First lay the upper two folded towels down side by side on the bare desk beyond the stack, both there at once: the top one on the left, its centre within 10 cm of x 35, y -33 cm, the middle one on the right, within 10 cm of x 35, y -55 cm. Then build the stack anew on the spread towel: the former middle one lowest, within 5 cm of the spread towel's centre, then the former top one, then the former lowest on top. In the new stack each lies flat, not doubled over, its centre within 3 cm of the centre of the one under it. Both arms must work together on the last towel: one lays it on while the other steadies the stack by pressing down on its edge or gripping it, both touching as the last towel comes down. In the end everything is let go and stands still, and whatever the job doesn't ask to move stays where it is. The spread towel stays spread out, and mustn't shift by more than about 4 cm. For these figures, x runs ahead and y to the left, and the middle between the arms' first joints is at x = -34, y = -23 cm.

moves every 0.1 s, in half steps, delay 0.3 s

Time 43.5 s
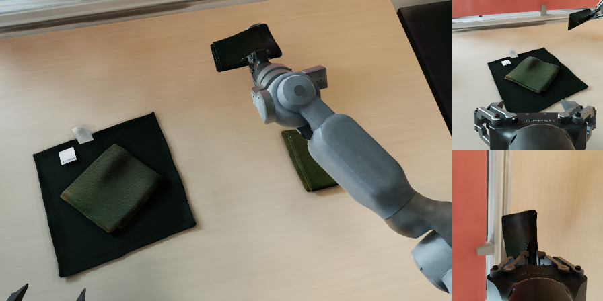C565 R512719413481564574516577438014e588687292 L424711289508560579600499491102e449660143

R452498466500486500490
R454504462498486500490
R447504457498484500490
R435502452498482500490
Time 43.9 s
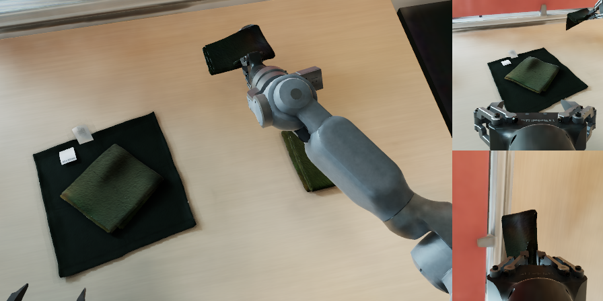C565 R507717410477564574520577439014e588687292 L424711289508560579600499491102e449660143

R456502466500488500490
R456502466500488500490
R448502460500484500490
R436502450498482500490e499496506
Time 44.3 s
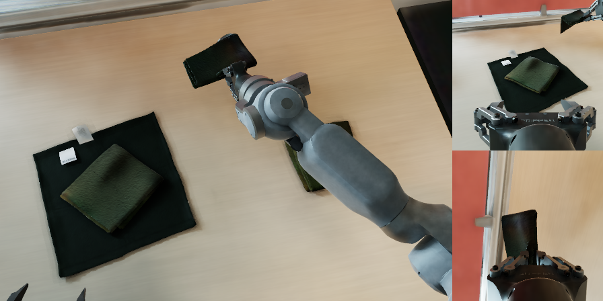C565 R497717403469564570526577441014e587688291 L424711289508560579600499491102e449660143

R458502467498488500490e505492511
R461498471502488498490
R454496466502486498490
R437498454500482500490
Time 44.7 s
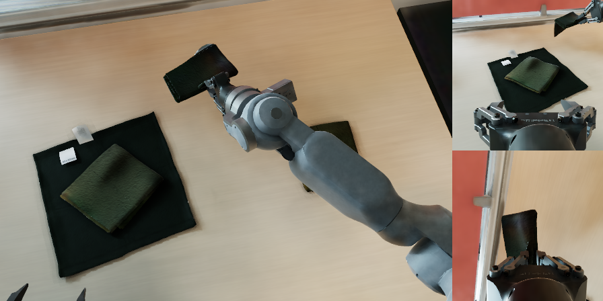C565 R486717395462565566531576443014e586688292 L424711289508560579600499491102e449660143

R455498468500486500490
R459498471500486500490
R448498464500484500490e494490513
R435498454500482500490e490490515
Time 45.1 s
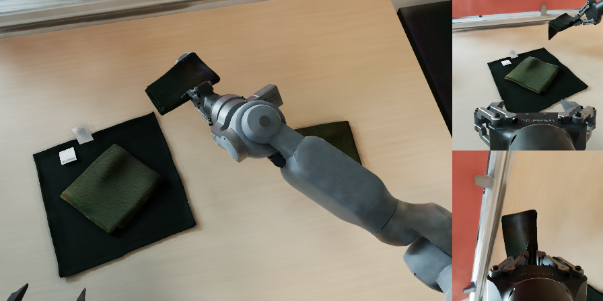C565 R477717388456564563537577447014e585687293 L424711289508560579600499491102e449660143

R459498471500488500490
R459500469500490500490
R450502464500490500490
R433502452500486500490
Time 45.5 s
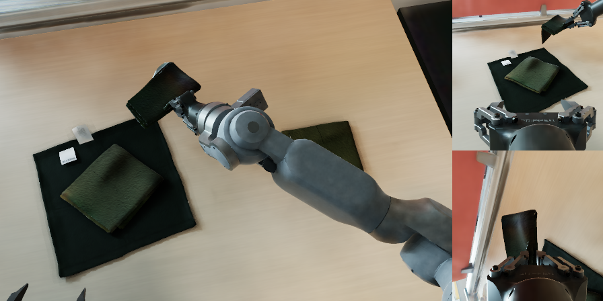C565 R467716381450565558542576451014e583686294 L424711289508560579600499491102e449660143

R457502469500490500490e490488515
R459504471e488488515
R455504470502496498490
R437506454500492500490
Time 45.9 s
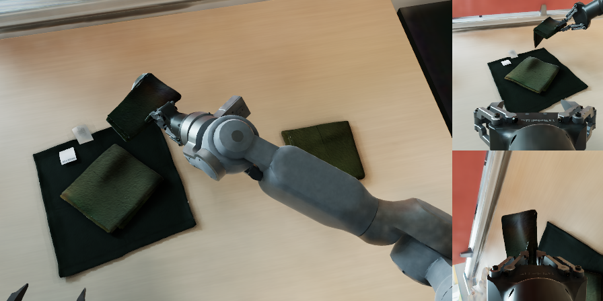C565 R457716374445564554545577454014e579686295 L424711289508560579600499491102e449660143

R459504471
R461506471500496500490
R452508466500494498490e473488511
R435508452500492500490e464486512
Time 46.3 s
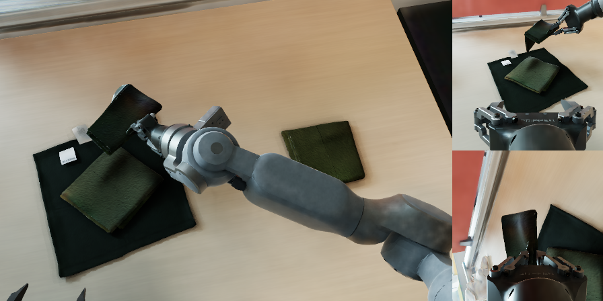C565 R448716367443564552547577456014e574684297 L424711289508560579600499491102e449660143

R461504473
R463512469500496498490
R454514464500494498490
R445512455500492500490e465490504
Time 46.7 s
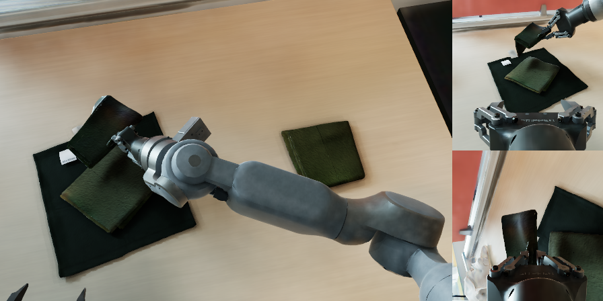C565 R438717360441564550549577458014e569683298 L424711289508560579600499491102e449660143

R472532464e488498499
R497554471
R526560465496500498490
R547554459495500495490
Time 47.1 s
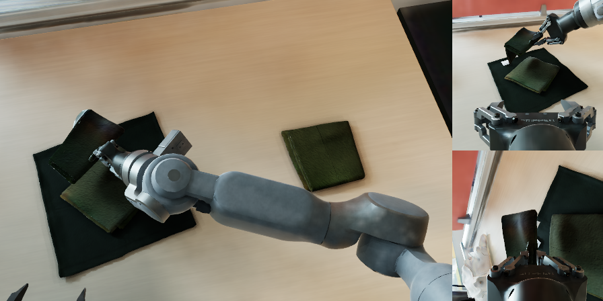C565 R430719353439564548550577461014e564683297 L424711289508560579600499491102e449660143

R555540458497500494490
R554536454495500493490
R548542455493500493490
R545548463493500491490
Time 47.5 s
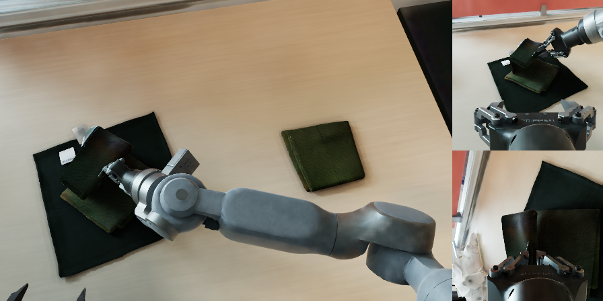C565 R435728347441565547552576460014e569686295 L424711289508560579600499491102e449660143

R534550470491500489490
R525550479491500489490
R516546486491500491490
R516548486491500489490
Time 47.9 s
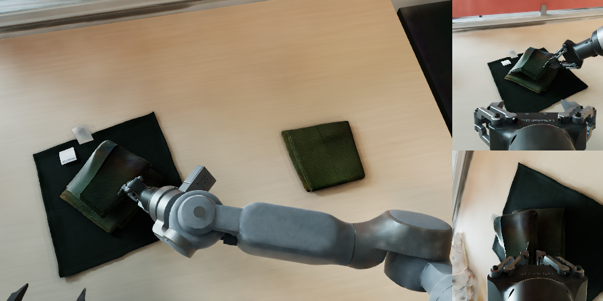C565 R444736340444571544556571457014e575688293 L424711289508560579600499491102e449660143

R507530491495500493490
R503514494
R500500496500500500514
R502494496500500500511
